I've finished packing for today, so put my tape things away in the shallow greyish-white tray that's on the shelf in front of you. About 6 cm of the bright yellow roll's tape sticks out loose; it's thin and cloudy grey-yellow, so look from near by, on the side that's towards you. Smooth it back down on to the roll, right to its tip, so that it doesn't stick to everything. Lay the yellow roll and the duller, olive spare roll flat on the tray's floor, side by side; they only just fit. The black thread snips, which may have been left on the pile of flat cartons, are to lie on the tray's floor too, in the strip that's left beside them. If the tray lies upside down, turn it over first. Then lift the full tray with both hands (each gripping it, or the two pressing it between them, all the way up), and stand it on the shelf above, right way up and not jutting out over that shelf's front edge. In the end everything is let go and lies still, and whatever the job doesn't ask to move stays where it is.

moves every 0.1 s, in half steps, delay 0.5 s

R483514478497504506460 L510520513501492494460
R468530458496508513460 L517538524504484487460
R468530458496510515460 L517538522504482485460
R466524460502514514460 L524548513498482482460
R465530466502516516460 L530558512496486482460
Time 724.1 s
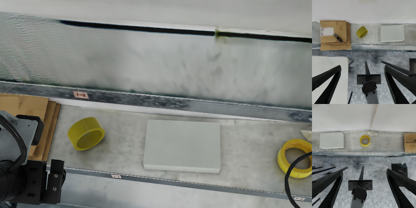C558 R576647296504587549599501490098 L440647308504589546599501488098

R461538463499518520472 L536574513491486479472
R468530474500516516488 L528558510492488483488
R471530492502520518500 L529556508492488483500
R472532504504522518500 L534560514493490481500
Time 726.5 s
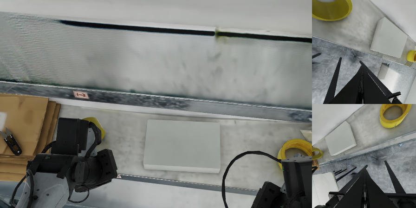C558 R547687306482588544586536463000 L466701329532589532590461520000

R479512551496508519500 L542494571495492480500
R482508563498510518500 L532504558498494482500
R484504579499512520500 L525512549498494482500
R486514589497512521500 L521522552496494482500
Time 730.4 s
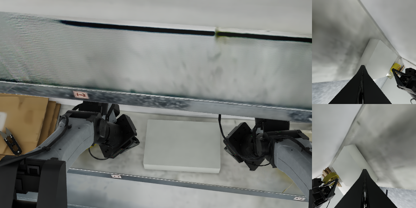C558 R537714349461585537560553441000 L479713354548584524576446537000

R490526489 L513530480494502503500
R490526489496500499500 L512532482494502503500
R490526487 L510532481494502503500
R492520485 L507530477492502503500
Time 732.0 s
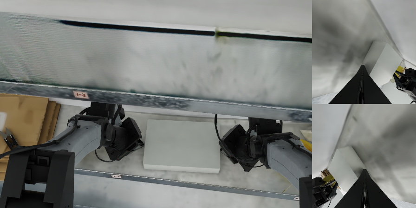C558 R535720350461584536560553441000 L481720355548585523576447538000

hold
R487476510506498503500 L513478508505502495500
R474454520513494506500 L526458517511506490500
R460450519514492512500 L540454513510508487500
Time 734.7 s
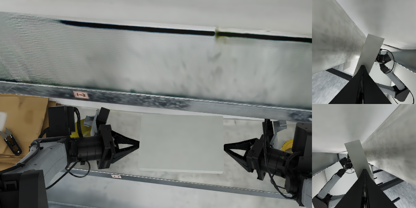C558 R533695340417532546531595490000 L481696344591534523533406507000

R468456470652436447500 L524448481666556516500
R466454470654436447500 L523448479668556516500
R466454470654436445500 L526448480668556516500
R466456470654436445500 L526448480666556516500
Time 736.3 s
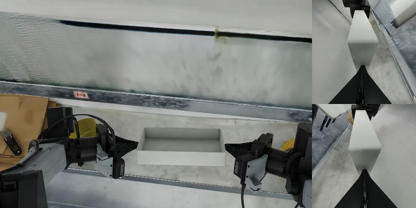C558 R533694341416530545505421561000 L481695344592531523490576436000

R463472495505480507500 L534460512511514489500
R462484519500484502500 L539474537507514495500
R463494537496490497500 L544488555502514500500
R461504541493492495500 L546498556497512504500
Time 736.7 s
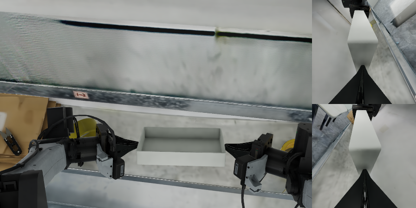C558 R533694340416530545504420560000 L481695344592531523490577437000

R461516538490492489500 L548512544495508511500
R458528536488494483500 L549522538496506517500
R457528522489494479500 L548526512493502521500
R451522509491494477500 L546524494491500523500
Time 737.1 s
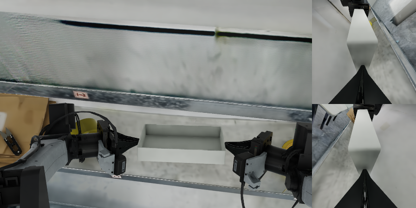C558 R533696343417533545503422562000 L482696348591533523487577438000

R449506497493494477500 L543516478491500523500
R446492491495494478500 L542514468489500524500
R446492487494492483500 L544508464490500519500
R446484491495492491500 L544494468491502511500
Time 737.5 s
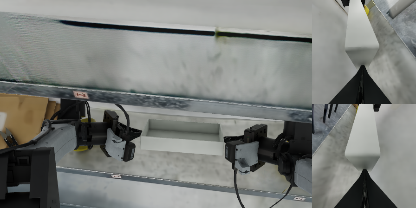C558 R534705350426549546499430572000 L483705356584548524478571433000

R445474497498490498500 L545482474494504503500
R446468501499490504500 L547474478497506496500
R446464503501488510500 L548468482499508490500
R446464503499490510500 L546468482499506490500
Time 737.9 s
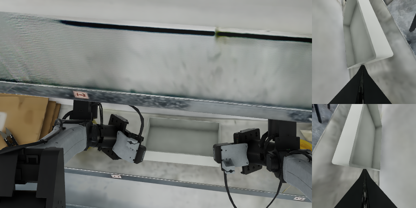C558 R535715349442568544491441580000 L482715356569568525468560427000

R447466499497490510500 L544470482497504492500
R449470497495492509500 L544476482496504497500
R451474492493494507500 L542480482494504499500
R451476492493494507500 L542482484494504497500
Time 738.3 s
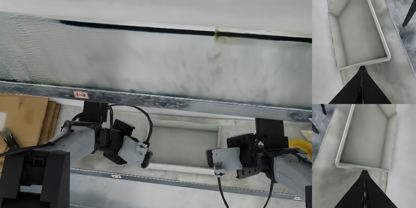C558 R535720347453578541487448584000 L482719354558578525464552422000

R451474494497490510500 L543476490497506490500
R451472496500488514500 L544470496500508486500
R451472496500488516500 L544468496502510484500
R451472496500486518500 L544466496502510482500
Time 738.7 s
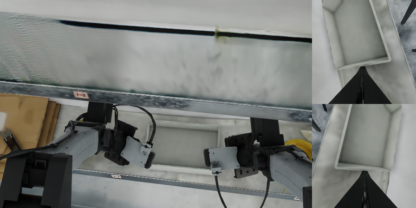C558 R535720347458582539487452587000 L481720353551582525463547420000

R451470496500486518500 L546466496502510482500
R451470496500486518500 L544466496502510482500
R451470496500486518500 L544466498502510482500
R451470496500486518500 L544466498504510481500
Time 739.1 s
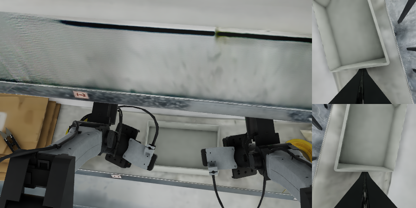C558 R535721346462584538487454588000 L481721352547585523463543418000

R451470496500486518500 L546466498504510481500
R451470496500486518500 L546466496502510482500
R476478487497492510500 L520472499501506490500
R501486478494498503500 L499478506502502498500
R511484478494498503500 L488466514508502497500
R522478485 L479452525514500496500
R524450495501498504500 L477436521512500496500
R524426499 L474420518510498497500
R523414493505500509500 L479406537526496499500
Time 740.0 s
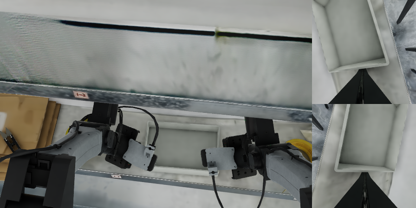C558 R534721345462585536487456589000 L481722351546586521463541417000

R527406490512500515500 L479400557542492500500
R541420474508504517500 L474414550547488506500
R549438461504504518500 L470434532545486508500
R544460454500502518500 L467460510533484508500
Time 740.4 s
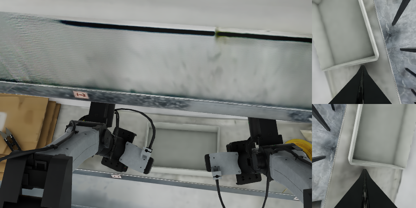C558 R538722340464589529487465593000 L478722347545588516462535414000

R550468467500504516540 L468468504529484508538
R560468480500506516540 L469468506529484508538
R571466487502508516540 L469462506531482508522
R554462497506504513525 L477466507525486505500
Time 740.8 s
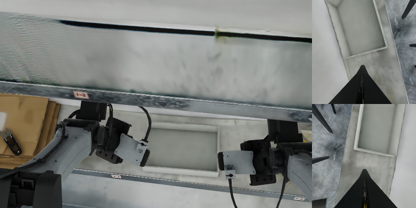C558 R545713336462588530492465593000 L476711353543584533464549421000

R554458513510504513515 L476468505525486505500
R563458520508504513500 L474468505527486505500
R577464518504508514500 L472466500529484506500
R559470516506504511500 L476468501525486505500
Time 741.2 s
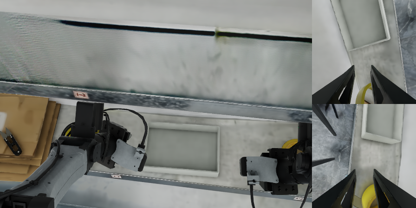C558 R556712329460587527502471596044 L472709353536580548465559427037

R557480521508506511500 L472466502531484506500
R561488522508508513500 L470464500538482509500
R551488519506508511500 L473468497529484508500
R526484515507504509500 L471466496531482508500
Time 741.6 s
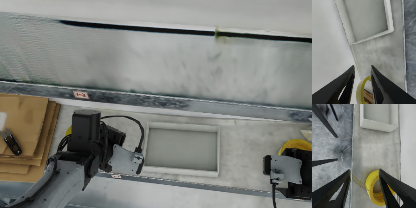C558 R567710328458587527510474596063 L468707352529575559467566433037

R506476515511498507500 L466462501540480509500
R502474514511498507500 L462472491542478513500
R502474514511498505500 L460488487536478515500
R504476514509500505500 L468496488522482511500
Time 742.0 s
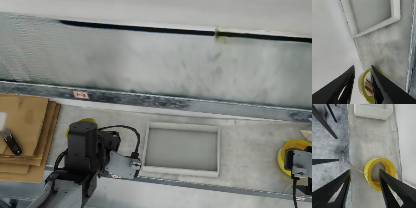C558 R578710329457586528517477596063 L464705352522566572468574442037

R504476514509500505500 L469498496524482513500
R504480512509500505500 L472496504530482514500
R501486506504500503500 L478506501520486513500
R498492502 L480514501512486513500
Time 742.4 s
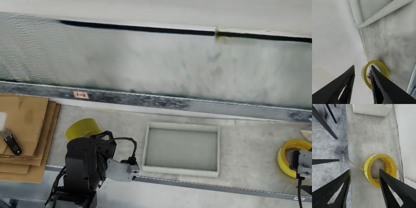C558 R579711329456585528518478596063 L460702351512550586468584455037

R500494502 L485500510515488510500
L488502514515490510500
L488506514513490510500
L488506514513490510500
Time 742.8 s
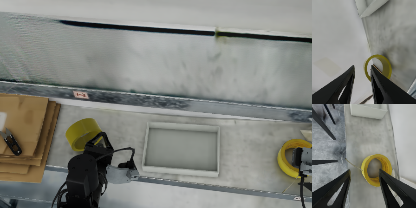C558 R580709330454583531518475595063 L457701350503536593467588467037

L491502509511492507500
L493498505505494505500
L494490503504496503500
L497486504
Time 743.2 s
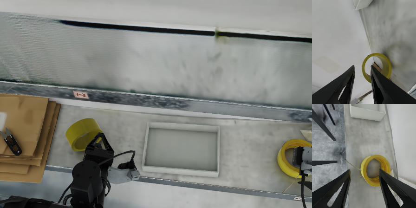C558 R580708330453583531519475595063 L455703352496528596465589472037

L499486504
L499486504
L501488504
L501488504
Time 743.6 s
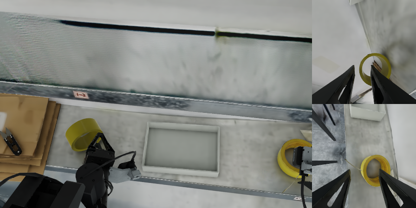C558 R580708330453583531519475595063 L454705353493525597463589474037

L500492502
L500494502
L500494502
L500494502
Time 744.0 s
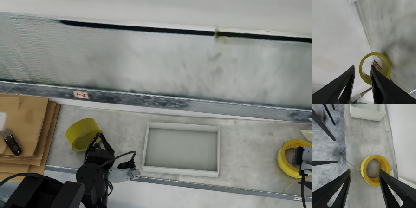C558 R580708330453583531519475595063 L454705353492525597462589474037

L500496502
L500496502
L500496502
hold
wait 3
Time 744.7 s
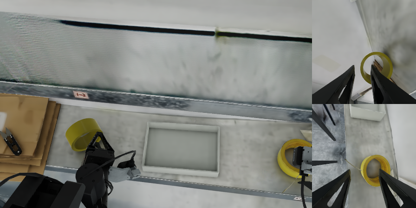C558 R580708330453583531519475595063 L454704353491523597462589475037

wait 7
L500490518504504499500
L500484532506508499500
L502488530506508499500
L494504527
L489518524494504501500
L485524524492502501500
L488524520492502501500
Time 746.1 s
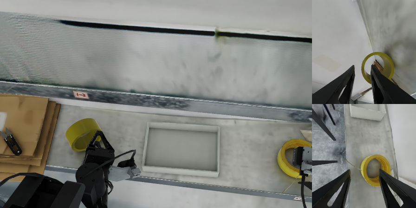C558 R580708330454583531518475595063 L454703354492522597462590477037

L488528516492502501500
L487530512490502501500
L485530512490502501500
L487530512490502499500
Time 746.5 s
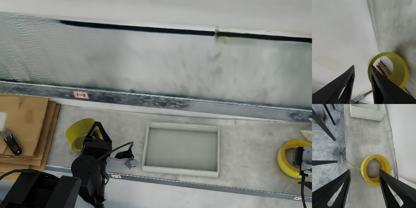C558 R580708330454583531518475595063 L453700359493518598462591481037

L489530511490502499500
L495526507492502499500
L497524504494500501500
L498524502492500501500
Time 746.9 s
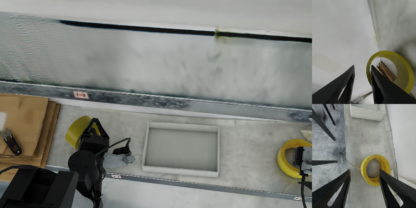C558 R580708330454583531518475595063 L451701362493519598462590480037

L496522501494500501500
L496520501
L496520501
L496516501
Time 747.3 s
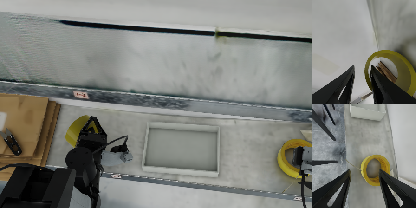C558 R580708330454583531518475595063 L449701363494520598462590479037

L498506502
hold
hold
hold
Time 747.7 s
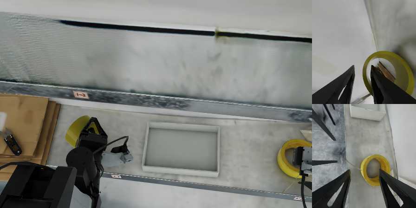C558 R580708330454583531518475595063 L449703363494522597462590478037

hold
hold
hold
L492500499499486494508
